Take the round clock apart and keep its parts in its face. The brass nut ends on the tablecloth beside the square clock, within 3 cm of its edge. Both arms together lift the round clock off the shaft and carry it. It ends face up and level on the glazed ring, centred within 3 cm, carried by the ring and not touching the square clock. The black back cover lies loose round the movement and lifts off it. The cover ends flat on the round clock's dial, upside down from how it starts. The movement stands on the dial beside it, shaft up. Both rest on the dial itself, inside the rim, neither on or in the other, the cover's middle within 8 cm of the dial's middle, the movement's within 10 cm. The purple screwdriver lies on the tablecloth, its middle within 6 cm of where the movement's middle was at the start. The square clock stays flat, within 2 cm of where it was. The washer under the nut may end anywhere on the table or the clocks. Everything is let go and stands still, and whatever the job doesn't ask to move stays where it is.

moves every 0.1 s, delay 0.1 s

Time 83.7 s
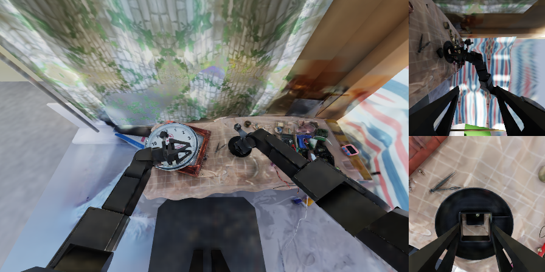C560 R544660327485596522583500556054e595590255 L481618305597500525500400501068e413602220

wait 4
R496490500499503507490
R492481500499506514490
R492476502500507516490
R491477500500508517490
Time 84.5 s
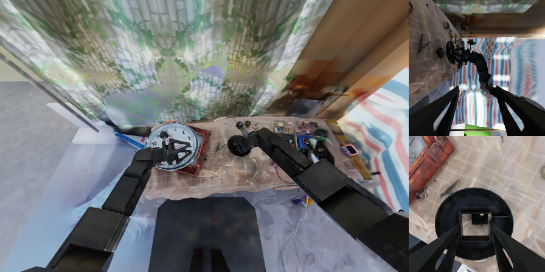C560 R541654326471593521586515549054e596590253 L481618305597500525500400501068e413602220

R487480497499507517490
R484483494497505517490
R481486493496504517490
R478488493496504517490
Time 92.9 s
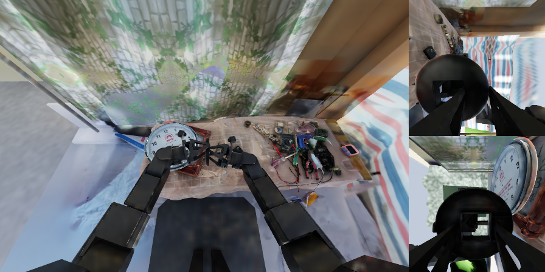C560 R497629306403500525499600500066e571606225 L500618307597500524500400500041e424605224

R529502502 L483501501
R529510505502500490500 L478507505501501508490
R523512506503497484500 L476509508503503514490
R523512509505495481500 L474510511506504519490
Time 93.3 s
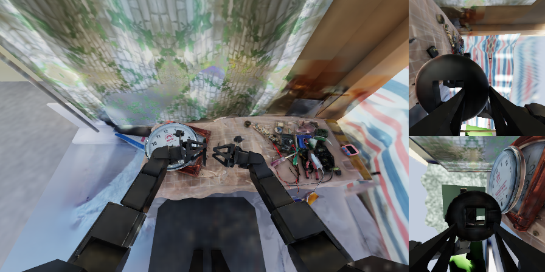C560 R506633306403509524509600500066e576605226 L495620308597507522508400499041e420604225

R524506514508494482500 L476506512506504519490
R519504515508494483500 L479507509505505518490
R518507512507494482500 L479507509506505518490
R519509511506494482500 L477508511506505519490
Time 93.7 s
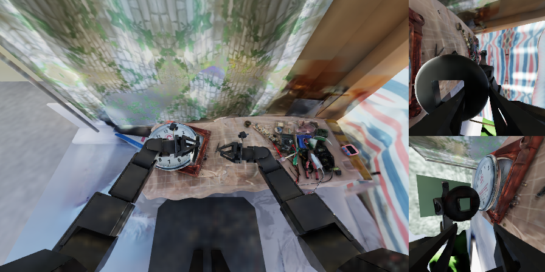C560 R513638310407531518533594510066e583602231 L487624312594530518532406490041e412600232

R520508512506494482500 L478508510505505518490
R520507513507494481505 L478507510505505518490
R519507512507494482505 L477508510505505518490
R519506512507494482500 L477508510505505518490
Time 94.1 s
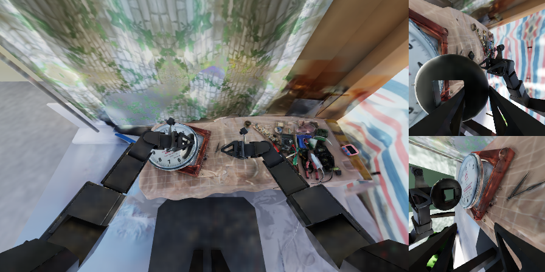C560 R520643313416552514554582520070e588599236 L480628316584552514554418480041e406596239

R520507513507494482500 L477508511505505519490
R520506513507494482500 L477508510505505519490
R520507513506494482500 L478507510505505518490
R519506512506494483500 L477507509505504518490
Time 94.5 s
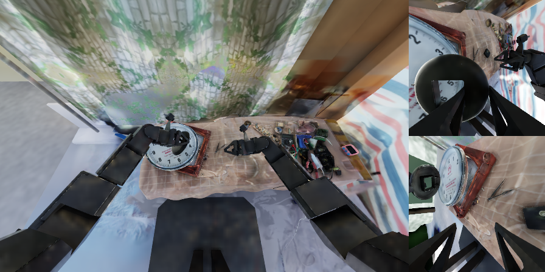C560 R526648317431571512571564531070e591596242 L472633320569571513571436471041e402592245

R520507512507494482500 L477508510505504518490
R521508512506494482505 L477508510504505518490
R521507512506494482505 L476508510504505519490
R521507513506495482500 L474509511504504519490e495491512
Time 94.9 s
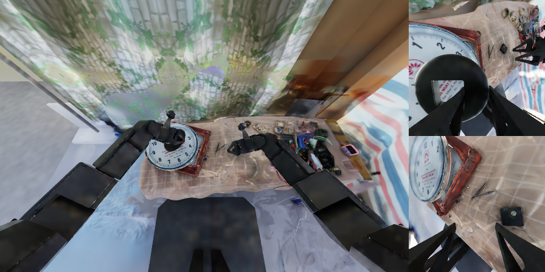C560 R533653320449585514581542542074e593594247 L466636324551585515582458461041e399589251

R521508512506495482500 L474511509504504518490e495491510
R514504508504497489500 L482508506502501510490
R513504508503497490500 L482508505501501511490
R517506508503497488500 L479509506502502513490
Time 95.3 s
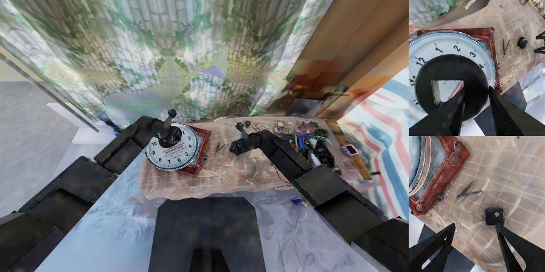C560 R536655323463591516584526548074e594593250 L461638327537591518586474455041e399587254

R517506508503497488500 L480508506502502512490
R514502506502498492500 L482505504500500508490
R513502505502499494500 L484506502500500507490
R514502507502499493500 L483506504501500507490
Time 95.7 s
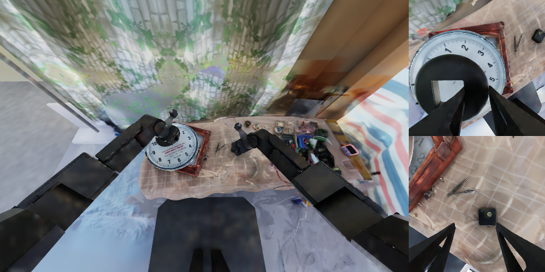C560 R539658324472594518584515552074e594592253 L458640329527594519586486452041e398586257

R515503507502498492500 L483506503500500508490
R514502507503498492500 L482506504501500508490
R514503506502499492500 L483505504501500508490
R514503505502499493500 L483505503500500508490
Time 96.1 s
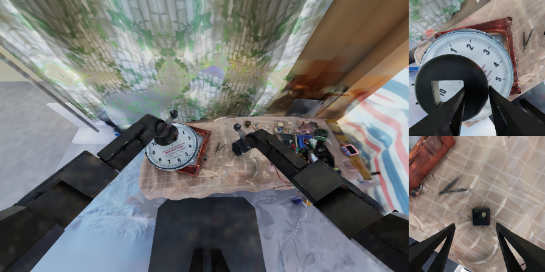C560 R541659326480596520584506554074e593591254 L456641330519596521586494450041e398585258

R511500505501499495500 L486504502500499505490
R508498504 L488502502
R508498504 L489503500e494494501
R508498504 L489503500
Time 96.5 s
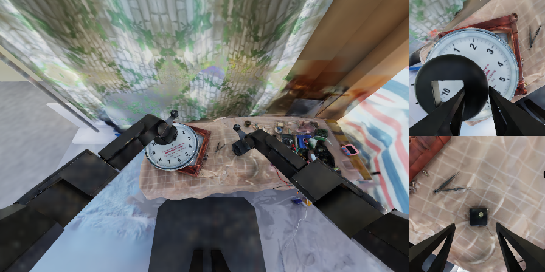C560 R542660326483596521583502555074e593591255 L454642331515596522586498449041e398584259

R508498503 L489502500
R507498503 L490501500
R505499501 L492501500
L495501499
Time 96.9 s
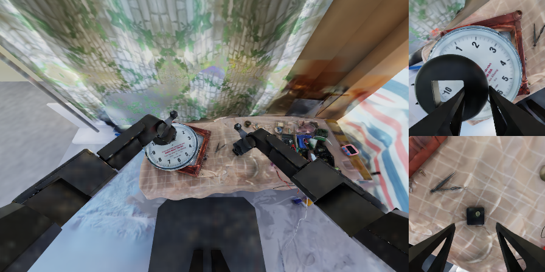C560 R544660327485596521583501555074e594591255 L452642331514597522586499450041e397584260

L498500500
hold
hold
R500507500 L499514500
R499514500 L498527501
